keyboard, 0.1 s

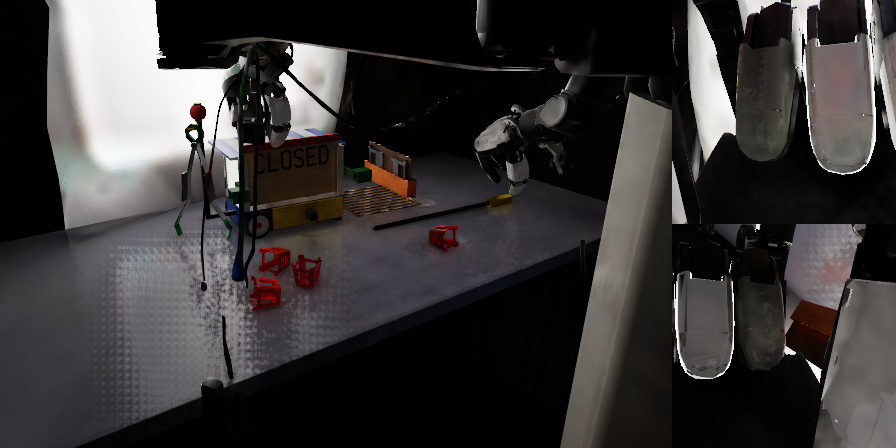R 352 366 1099, -15 99 7, 44 14 -89, 35, tips 41 100 68, 43 39 74, 27 74 5, 41 73 -7, 56 69 -19. L -105 239 952, 61 73 31, -44 -1 90, 3, tips 35 -88 70, 36 -58 72, 19 -74 13, 33 -75 -2, 47 -74 -14. Camera 412, 0 38 92, 100 0 0

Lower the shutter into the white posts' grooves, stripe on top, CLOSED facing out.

R> z6 L> f2 x3
